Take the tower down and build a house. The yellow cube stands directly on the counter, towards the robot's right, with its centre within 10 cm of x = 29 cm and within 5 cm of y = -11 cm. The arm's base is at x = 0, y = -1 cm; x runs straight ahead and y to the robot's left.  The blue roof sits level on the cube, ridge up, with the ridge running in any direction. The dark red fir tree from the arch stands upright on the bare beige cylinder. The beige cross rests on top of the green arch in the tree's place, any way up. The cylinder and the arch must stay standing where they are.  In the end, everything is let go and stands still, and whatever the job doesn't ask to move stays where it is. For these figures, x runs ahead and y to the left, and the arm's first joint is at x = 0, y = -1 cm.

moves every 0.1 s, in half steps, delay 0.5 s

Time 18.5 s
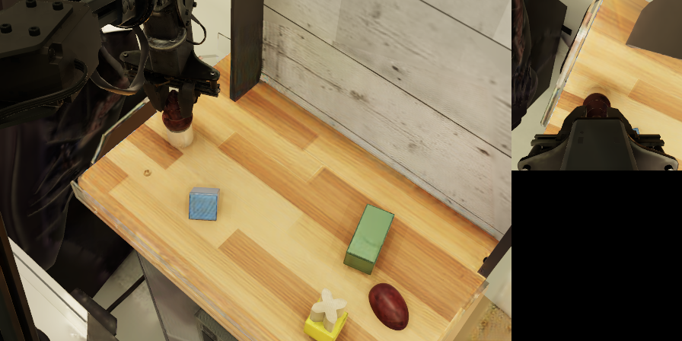C557 R477633356499600499404499527020

hold
hold
hold
R500484500500500500517
R500468500500500500517
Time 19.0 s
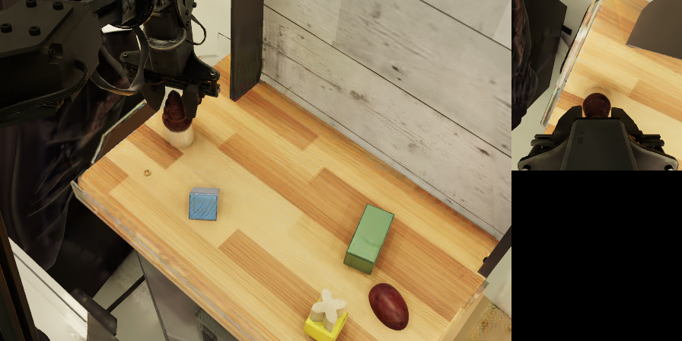C557 R477633356499600499404499527029

R505448492500500500510
R513432485
R528436470502504500500
R538450453502506498500
R539464455500506498500
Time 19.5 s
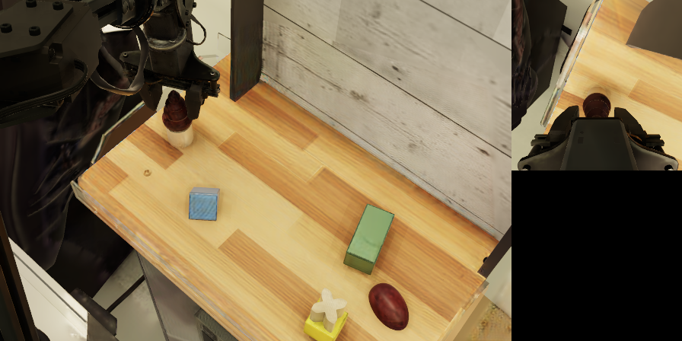C557 R477633356499600498404499527040

R540478447500506500500
R543486438500508500500
R545488438500510500500
R546490442500510500500
